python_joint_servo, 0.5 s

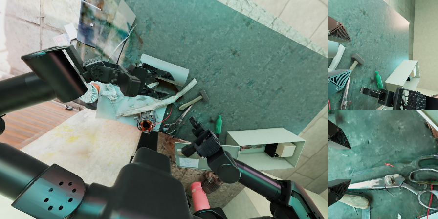R joints 97 -119 -52 -145 39 20 70, 191 -173 85, 1 -3 -100, 30 95 -2, 57. L joints -31 82 -47 -131 53 13 -36, 335 91 272, 10 -86 -50, -99 -12 0, 52. Camera 408 148 750, -33 -16 -93, 45 -90 0
right.servo_j([1.691, -2.074, -0.901, -2.526, 0.683, 0.351, 1.222])
right.gripper.move(0.057)
left.servo_j([-0.533, 1.435, -0.812, -2.285, 0.930, 0.229, -0.626])
left.gripper.move(0.052)

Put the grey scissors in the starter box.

right.servo_j([1.803, -2.355, -0.885, -2.437, 0.707, 0.468, 1.193])
right.gripper.move(0.056)
left.gripper.move(0.051)
